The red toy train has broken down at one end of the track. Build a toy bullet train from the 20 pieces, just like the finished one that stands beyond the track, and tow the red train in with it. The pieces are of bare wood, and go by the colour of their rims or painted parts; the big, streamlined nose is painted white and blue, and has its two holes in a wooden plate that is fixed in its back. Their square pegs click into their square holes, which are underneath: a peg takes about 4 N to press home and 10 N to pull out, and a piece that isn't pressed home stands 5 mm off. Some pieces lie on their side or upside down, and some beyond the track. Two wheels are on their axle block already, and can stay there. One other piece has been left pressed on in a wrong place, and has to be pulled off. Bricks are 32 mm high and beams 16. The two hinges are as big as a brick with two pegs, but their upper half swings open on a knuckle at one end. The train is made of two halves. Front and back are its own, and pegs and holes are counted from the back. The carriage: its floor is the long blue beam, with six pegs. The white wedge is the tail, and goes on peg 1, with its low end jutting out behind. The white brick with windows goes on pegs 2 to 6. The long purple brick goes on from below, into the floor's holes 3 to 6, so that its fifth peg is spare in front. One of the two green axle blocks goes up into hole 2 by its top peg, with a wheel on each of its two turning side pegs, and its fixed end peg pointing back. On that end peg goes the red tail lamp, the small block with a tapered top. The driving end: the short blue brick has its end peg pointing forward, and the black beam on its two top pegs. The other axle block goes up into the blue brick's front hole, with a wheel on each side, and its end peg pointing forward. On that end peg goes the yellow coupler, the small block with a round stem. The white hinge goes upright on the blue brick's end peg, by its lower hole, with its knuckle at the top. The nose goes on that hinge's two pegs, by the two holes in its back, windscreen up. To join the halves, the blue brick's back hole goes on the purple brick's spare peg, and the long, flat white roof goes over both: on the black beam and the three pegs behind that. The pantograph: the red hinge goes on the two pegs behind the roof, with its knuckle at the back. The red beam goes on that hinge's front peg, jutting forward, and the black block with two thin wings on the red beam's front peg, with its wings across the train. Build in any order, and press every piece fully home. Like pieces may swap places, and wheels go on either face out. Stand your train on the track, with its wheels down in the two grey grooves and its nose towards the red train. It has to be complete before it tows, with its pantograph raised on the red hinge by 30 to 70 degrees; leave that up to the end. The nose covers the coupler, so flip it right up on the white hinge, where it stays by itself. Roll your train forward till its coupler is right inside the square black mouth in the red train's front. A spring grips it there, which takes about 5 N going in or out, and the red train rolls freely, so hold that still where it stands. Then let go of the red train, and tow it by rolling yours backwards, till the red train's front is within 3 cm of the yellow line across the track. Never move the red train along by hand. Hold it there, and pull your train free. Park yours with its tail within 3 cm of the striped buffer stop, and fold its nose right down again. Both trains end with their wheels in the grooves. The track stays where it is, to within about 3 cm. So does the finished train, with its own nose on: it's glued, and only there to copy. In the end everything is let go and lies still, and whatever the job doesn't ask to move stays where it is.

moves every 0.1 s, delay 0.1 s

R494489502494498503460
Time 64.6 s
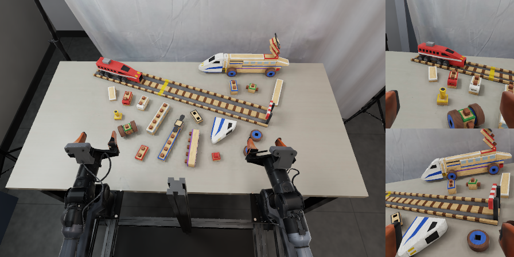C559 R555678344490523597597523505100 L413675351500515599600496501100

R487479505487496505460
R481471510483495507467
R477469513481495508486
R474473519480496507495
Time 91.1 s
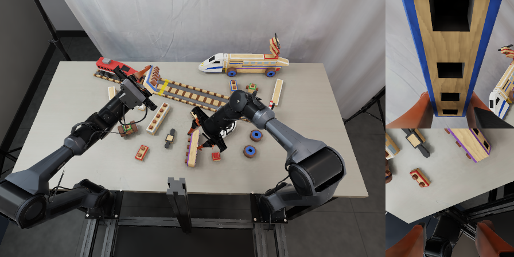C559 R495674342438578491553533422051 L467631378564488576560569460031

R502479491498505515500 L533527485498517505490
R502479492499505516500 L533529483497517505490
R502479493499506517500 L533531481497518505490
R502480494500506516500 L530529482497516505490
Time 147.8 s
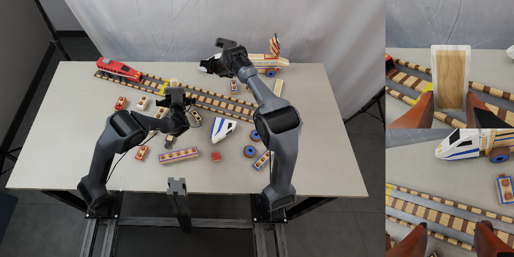C559 R517673418485584553597522493048 L476698414485530594599508513030

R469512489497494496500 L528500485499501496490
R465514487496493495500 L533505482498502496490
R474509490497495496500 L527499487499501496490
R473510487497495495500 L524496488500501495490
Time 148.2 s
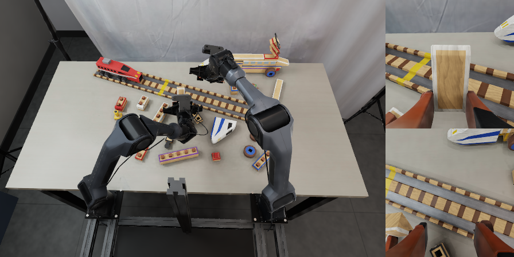C559 R507679414485587547598518498048 L483705409487535593599510511030

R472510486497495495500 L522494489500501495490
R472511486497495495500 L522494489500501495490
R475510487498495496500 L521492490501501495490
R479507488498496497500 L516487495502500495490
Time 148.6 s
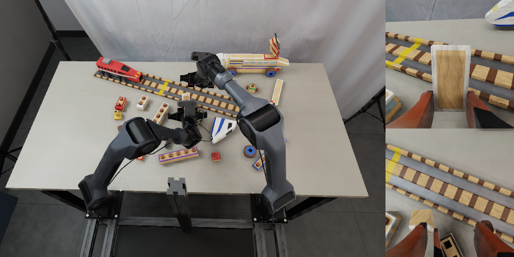C559 R499684410488590542599512503048 L488710404488539591599510509030

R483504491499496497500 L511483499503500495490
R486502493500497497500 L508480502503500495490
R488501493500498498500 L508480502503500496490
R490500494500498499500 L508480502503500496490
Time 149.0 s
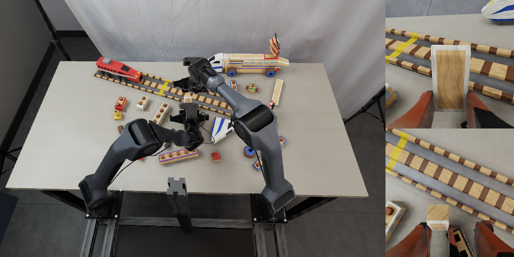C559 R494687407489591540599509507048 L489712403488539591599510509030

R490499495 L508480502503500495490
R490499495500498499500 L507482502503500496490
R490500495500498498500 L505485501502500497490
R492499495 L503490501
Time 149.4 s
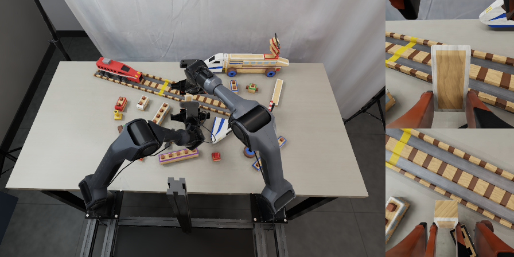C559 R492689406490592539599508508048 L490708403489538592599508509030

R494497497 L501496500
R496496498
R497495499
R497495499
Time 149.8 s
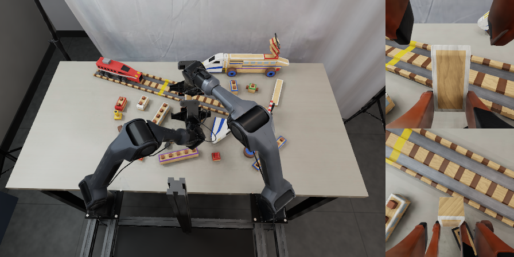C559 R491689405491592538599506509048 L491707403489538592599506509031

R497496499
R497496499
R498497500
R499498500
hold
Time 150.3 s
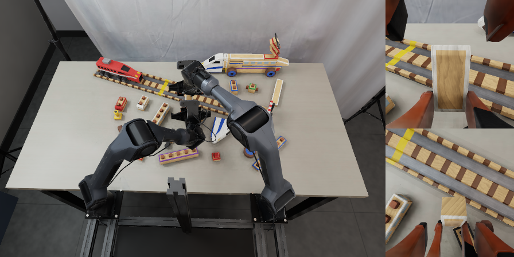C559 R490688405490592539599506510048 L491707403489538592599506509031

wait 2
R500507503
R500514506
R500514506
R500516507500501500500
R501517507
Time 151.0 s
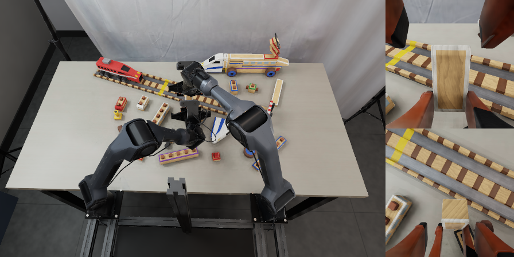C559 R490691406490592539599506510048 L491707403489538592599506509031

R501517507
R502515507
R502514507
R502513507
